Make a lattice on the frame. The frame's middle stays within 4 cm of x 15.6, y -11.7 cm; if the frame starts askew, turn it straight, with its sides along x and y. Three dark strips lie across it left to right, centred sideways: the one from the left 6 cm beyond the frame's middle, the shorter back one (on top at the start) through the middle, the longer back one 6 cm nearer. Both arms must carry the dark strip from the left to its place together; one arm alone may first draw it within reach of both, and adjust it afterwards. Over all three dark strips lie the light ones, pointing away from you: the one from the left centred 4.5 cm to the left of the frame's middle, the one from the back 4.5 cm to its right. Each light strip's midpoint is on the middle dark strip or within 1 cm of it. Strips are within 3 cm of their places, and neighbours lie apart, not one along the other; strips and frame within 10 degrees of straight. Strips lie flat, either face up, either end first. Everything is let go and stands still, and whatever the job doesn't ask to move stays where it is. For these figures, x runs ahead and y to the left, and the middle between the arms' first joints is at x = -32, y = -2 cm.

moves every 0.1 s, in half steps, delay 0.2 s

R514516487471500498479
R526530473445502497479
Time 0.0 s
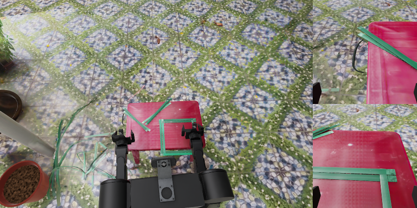C558 R553790384494536593600499507099e573788267 L438791374494537593600501506099e436788253

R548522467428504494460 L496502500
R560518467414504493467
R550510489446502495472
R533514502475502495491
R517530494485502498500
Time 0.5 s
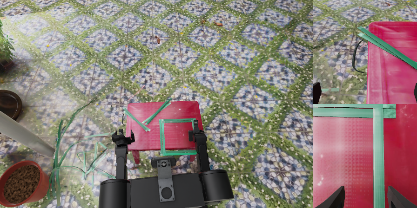C558 R560800375496585553600501506039e576787274 L438791374494537593600501506099e436788253

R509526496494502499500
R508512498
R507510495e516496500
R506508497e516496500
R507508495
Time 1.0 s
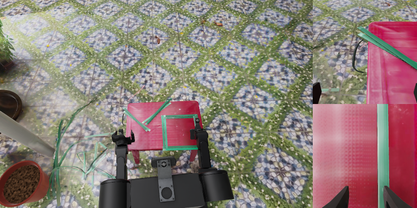C558 R562803375497588548600501504037e578786278 L438791374494537593600501506099e436788253

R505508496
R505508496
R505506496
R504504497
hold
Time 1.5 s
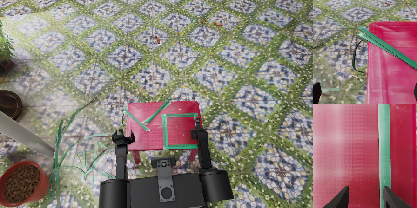C558 R563804374498588547600500504037e579786278 L438791374494537593600501506099e436788253

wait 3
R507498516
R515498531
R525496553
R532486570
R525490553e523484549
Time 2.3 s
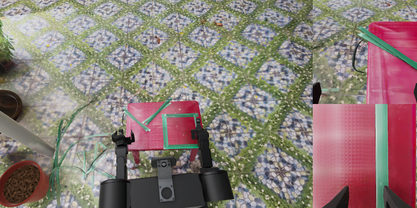C558 R564806378497589546600500505037e582785280 L438791374494537593600501506099e436788253

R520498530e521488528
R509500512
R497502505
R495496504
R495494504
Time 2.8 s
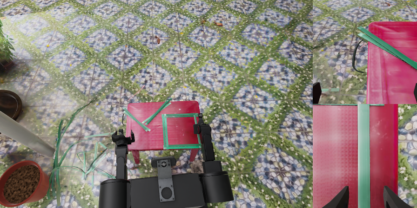C558 R569805385498589546600500505037e585783287 L438791374494537593600501506099e436788253

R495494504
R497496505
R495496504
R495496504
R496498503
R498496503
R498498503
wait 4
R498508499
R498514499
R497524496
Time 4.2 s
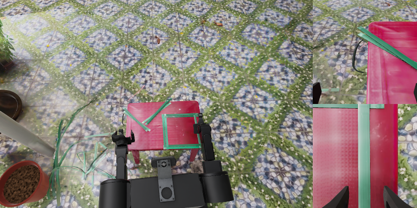C558 R569805385498588547600500505037e585782288 L438791374494537593600501506099e436788253

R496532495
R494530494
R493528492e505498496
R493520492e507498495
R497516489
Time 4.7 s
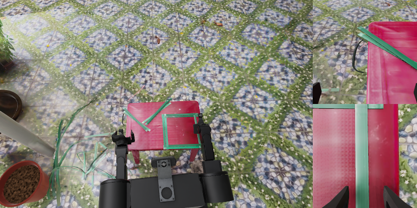C558 R569808387498587548600500504037e585782288 L438791374494537593600501506099e436788253

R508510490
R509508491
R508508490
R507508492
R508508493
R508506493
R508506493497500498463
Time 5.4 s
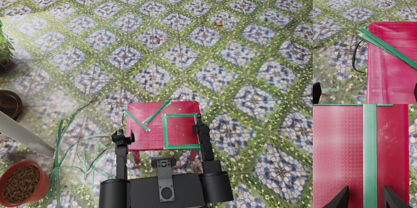C558 R567809387497587548600501505037e585782288 L438791374494537593600501506099e436788253

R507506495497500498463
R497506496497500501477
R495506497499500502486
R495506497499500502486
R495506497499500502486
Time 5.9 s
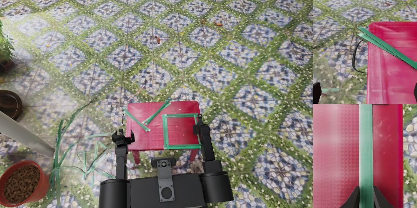C558 R568809386498588548600500505014e586782287 L438791374494537593600501506099e436788253

R495506497
R495506497
R495498497
R495488497
R495484497
R495480502
R483482506
R472484509503496502490
R450484516504494500490e487500523
R427484521504492500490e476502530
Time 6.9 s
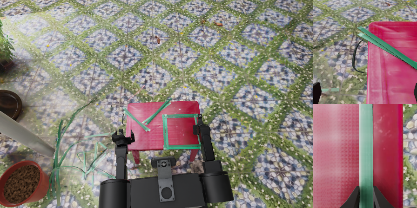C558 R568809385498589546600500504014e586782288 L438791374494537593600501506099e436788253

R411484524503488502490
R410486525504490505490
R425488524503492506490
R439488519502494505490
R500500500500500500490
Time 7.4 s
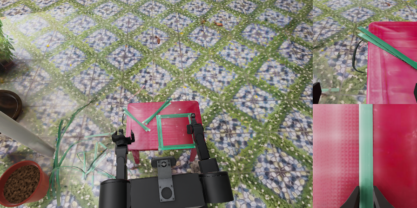C558 R556809387497589546600499509014e583783291 L438791374494537593600501506099e436788253

R500500500
R503496502
R502496501
R502496501
R502496501
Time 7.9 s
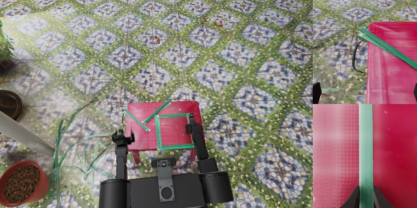C558 R555809387497589545600499509014e582783292 L438791374494537593600501506099e436788253

R502496501
R502496501
R502496501
R502496501
R501496503
R501496503
R501496503
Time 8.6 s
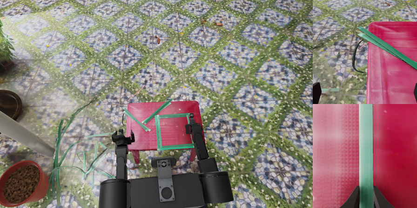C558 R555809387497589545600499509014e582783292 L438791374494537593600501506099e436788253

R501496503
R498496503503500499521
R498496503503500499521
R497496501503500499517
R497498501
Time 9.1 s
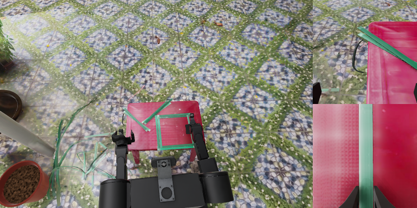C558 R556809387497589545600499509023e582783292 L438791374494537593600501506099e436788253

R497498501
hold
hold
R497492501
R497484501
R497470501
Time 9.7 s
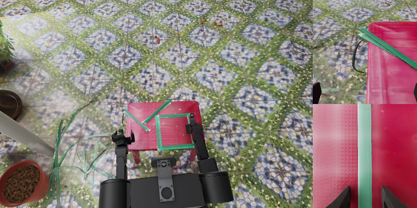C558 R556809387498589545600498509033e582783292 L438791374494537593600501506099e436788253

R498460503
R498460508
R500464509e516490516
R501474510e517490514
R502478513
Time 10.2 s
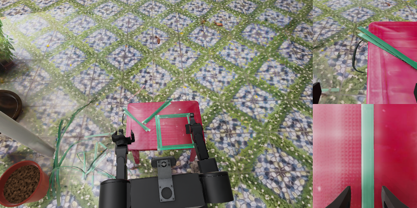C558 R555806385497590544600499508033e582783292 L438791374494537593600501506099e436788253

R501484510
R498486508
R498486508
R501488507
R503492504
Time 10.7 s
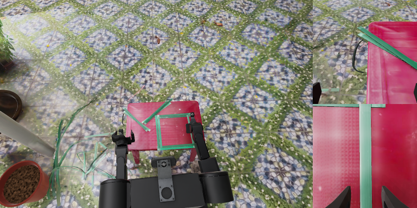C558 R556804386498589545600498509033e583782293 L438791374494537593600501506099e436788253

hold
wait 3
R500508500
R500516500
R500532496501500503500
R502546492
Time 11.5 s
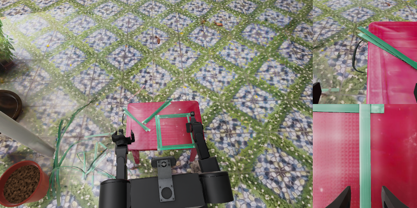C558 R556803387498589546600498509033e584782293 L438791374494537593600501506099e436788253

R505554487496502500500
R507554483495502502500
R503538486e506500490
R501526489493500501500e507498495
R505520491495500497500
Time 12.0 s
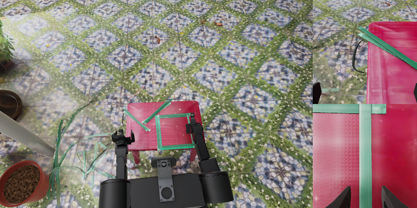C558 R556807387496587550600500509033e584782291 L438791374494537593600501506099e436788253

R506518494
R504518493
R504516493
R503514495
R500510496
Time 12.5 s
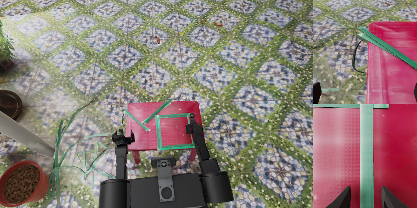C558 R556809387496587549600500509033e585782291 L438791374494537593600501506099e436788253

R500508496498500499467
R499504497500500500467
R499504497500500500481
R499504497498500499486
R499504497498500499486
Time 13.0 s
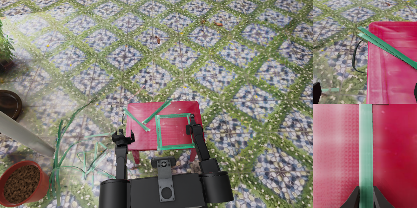C558 R556809387496588548600500509014e585782291 L438791374494537593600501506099e436788253

R499502497500500500486
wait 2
R499494497
R501484498
R500480500
R499478502
R496480507
R492482510
R485484515e505494519
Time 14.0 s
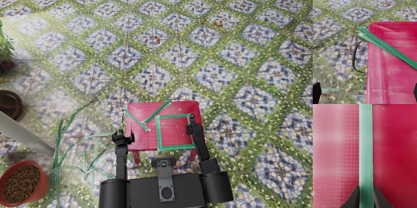C558 R556809385496589546600500509014e585782291 L438791374494537593600501506099e436788253

R478484520503498502490e502492524
R475484520502494501490
R481484526504496500490
R482484524
R483486518
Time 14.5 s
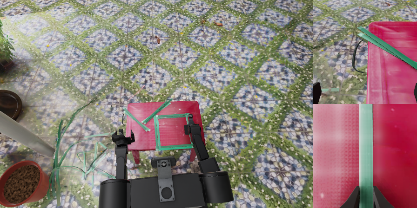C558 R553809386496589546600499509014e585781293 L438791374494537593600501506099e436788253

R485490515
R486496513
R487496511503498504520
R488492509501498503521e502496513
R488492509501498503518
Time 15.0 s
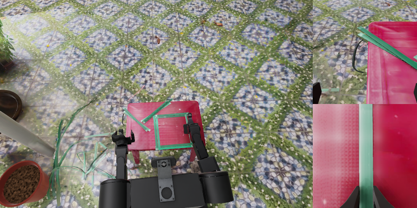C558 R552809388497588547599498510015e584781294 L438791374494537593600501506099e436788253

R488492509
R495492509
R495492509
R498492508
R501486507
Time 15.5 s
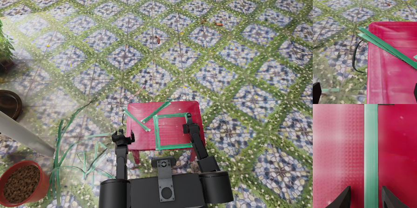C558 R550809388495588547599500511033e584781295 L438791374494537593600501506099e436788253

R502480505
R502468505
R502458505
R501454507506500501500
R502458508507502499500
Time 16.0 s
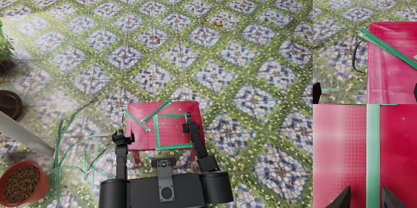C558 R550808388495589545599500511033e584781296 L438791374494537593600501506099e436788253

R506470506507502499500e516490509
R504478505e517492507
R504482505
R502482505
R500482504
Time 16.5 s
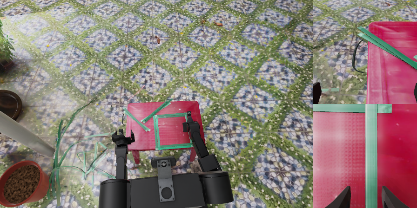C558 R550804388496589545599499510033e586779298 L438791374494537593600501506099e436788253

R500482504
R500486504
R503492504
hold
hold
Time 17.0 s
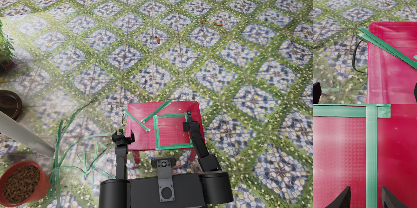C558 R550802389495588547599500511033e586779298 L438791374494537593600501506099e436788253

hold
hold
L520492505479514500484
R500498500 L543486508461530501484
R487494499500496500500 L562444528449548508461
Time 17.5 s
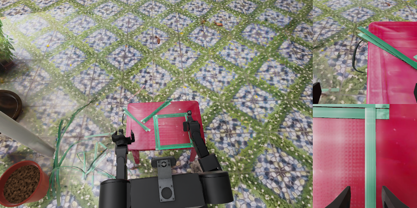C558 R550802389496588547599499511033e586779298 L439795373497547588600500503091e434786259

R471492498502492501500 L579428535433560513470
R436494496503484502500 L569428541449554517467
R405498493505478503500e476502519 L550450537462540518485
R365500491507470504500e458506522 L524496511474520510494e459462569
R344500488509464505500 L505506507493506505500e453472527
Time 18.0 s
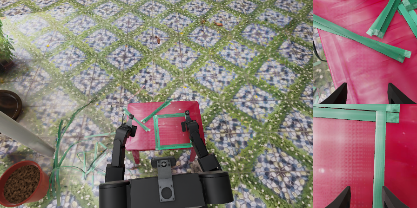C558 R545801389493587549599498517033e585779299 L455783377521582554593500463039e424782283

R329500487510462508500 L487506499498502508500
R330506485508462507500 L496500503
R333512487506464506500 L505498503e472482509
R338514487504464505500 L504496505e461476513
R350514485503468504496 L492498502
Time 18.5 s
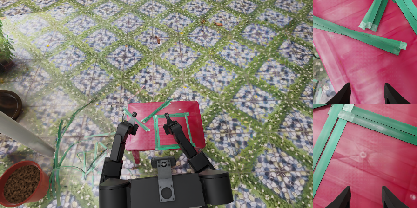C558 R509799387474581553589498546033e574780306 L457784378521586546591500458036e418777290

R364514488503470504500 L496496503
R389516489501476503500
R412520490498482503500 L504500500e460474510
R446524490497490501500 Le452468512
R468526491496494500500 L488500498501502507500
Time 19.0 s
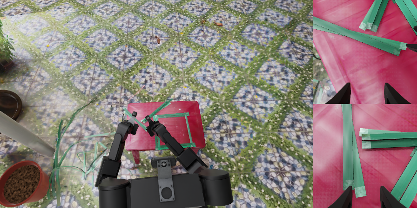C558 R479800385458576550575498566030e560779313 L457784378521587545591500458036e413774291

R482522492
R485518494 L505498498
R485512494e495496509 L505500498e472476509
R486512492e495496509 Le472478509
R491508495 L492500498
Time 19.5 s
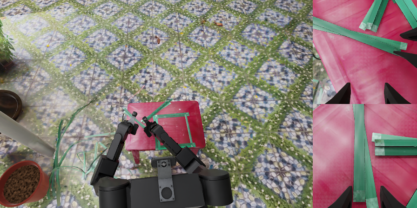C558 R475802385456576548573499569030e557779314 L457784378521587545591500458036e409771293

R498510499
R498512499
R498512499
R497508498
R495504497
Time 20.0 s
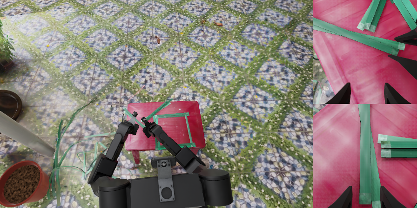C558 R474803384455576547572499569030e557778315 L457784378521587545590501457036e406769294

R497500498
hold
hold
hold
hold
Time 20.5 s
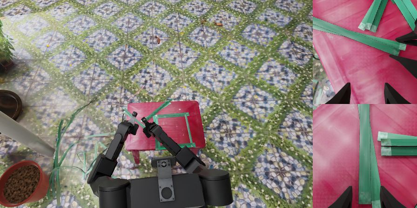C558 R474804384456576547572499569030e557778315 L457784378520587545591501458036e405768294

R498506499
R497510498
R498520499
R497526496
R498526495
R498522495
R497512496
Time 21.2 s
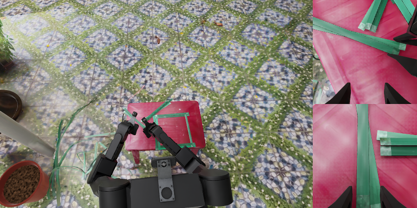C558 R474807385456576548572499569030e557778315 L457784378520587545591501458036e405768294

R498508495e502498505
R497504494e502498505
R500504496
R504502500
R504502500
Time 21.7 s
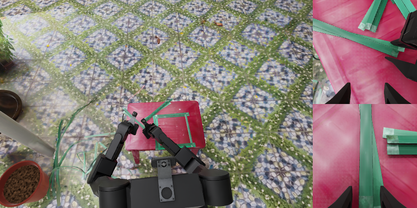C558 R472808384455576547572500570030e557778315 L457784378520587545591501458036e405768294

R504502500
R504502500
R504502500
R504502500
R504502500
R504502500
R504502500
hold
R504498500
R502494501
R502496501
R499496502
hold
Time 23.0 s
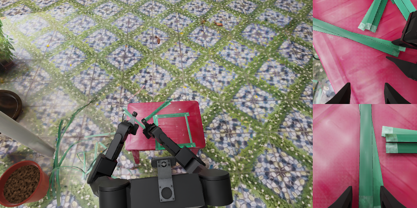C558 R473808384455576547572499570030e557778315 L457784378520587545591501458036e405768294

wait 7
R500498500500502500470
R500498500500502500470
R497498498499500502484
R497498498499498502487
R497498498500500500487
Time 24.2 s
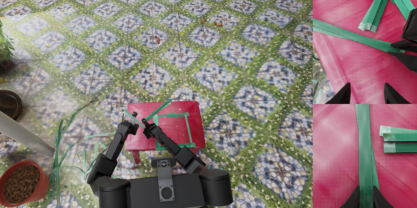C558 R473808385456576547573499569014e557778316 L457784378520587545591501458036e405768294

R498498499500500500487
R498490499
R498480499
R497464501
R496452503
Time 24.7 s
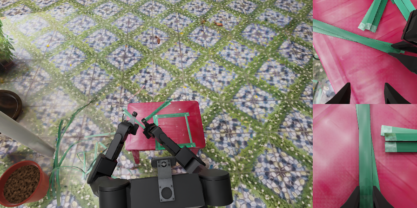C558 R473808384456577546572499569014e558778316 L457784378520587545591501458036e405768294

R517450494503486502490
R539458480503472504490
R579486473504462500490
R593504469504456497490
R581510474502464497490
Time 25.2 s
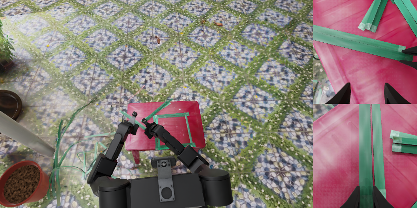C558 R476800379448577538560501580013e564776317 L457784378520587545591501458036e405768294

R558506482504474497490
R521496491503486499490
R505494498
R496494500
R494496499
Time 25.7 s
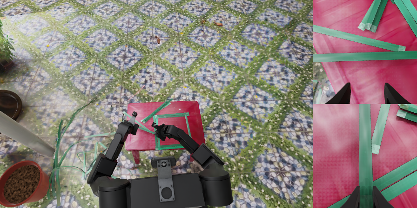C558 R491802374442577526540500592013e583772317 L457784378520587545591501458036e405768294

R495496497
R496496500
R497496501
R497498501
hold
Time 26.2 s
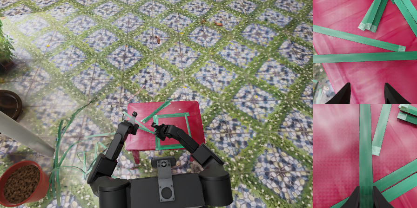C558 R490801373441577525539499592013e583771317 L457784378520587545591501458036e405768294

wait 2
L494504506498512499500
L489508512497526501500
L458518529496546507500
L447530537493564508500e427402553
L422540553492574514500e441382581
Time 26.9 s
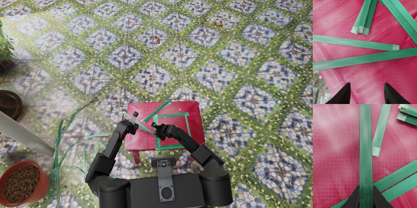C558 R490801374441577525539499592013e583771317 L459783379533586539577499436036e401761298

L412546554490584517500
L417550559488586514500
L423554556488594514500
L434548552487596511500
L451526534475592504500e617290673
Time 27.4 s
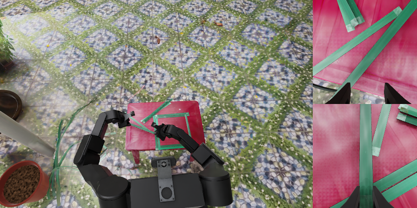C558 R490801374441577525539499592013e583771317 L442792391537592515512512401036e397737318

L423522514480586523500e615312642
L407512507482576524500e614362607
L407498503483552522500e584412567
L429490504490526522500e551454535
L476496505499502511500
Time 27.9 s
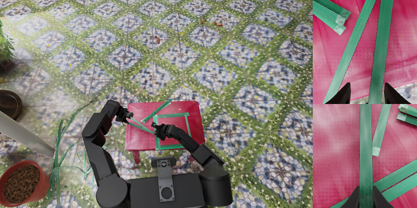C558 R490801374441577525539499592013e583771317 L437797396538591486462502407036e411716340

L499506497
L503508495
L503508495
L503508495
L504506497
L503504499
L503504499
hold
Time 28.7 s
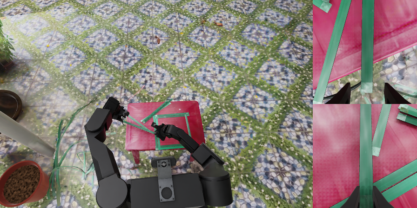C558 R490801374441577525539499592013e583771317 L434795397534593486462501408036e416710343

hold
hold
L501510498
L501518498
L499534497
L497542496
